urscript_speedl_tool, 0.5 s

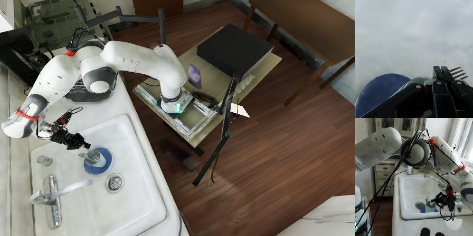R -485 866 306, 83 52 -20, 15 -55 -82, 5. Camera 904, 0 87 48, 100 0 0

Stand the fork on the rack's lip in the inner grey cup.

speedl(in_tool([0.000, -0.001, 0.000, 0.00, 0.00, 0.00]), a=5)
rq_move(255)
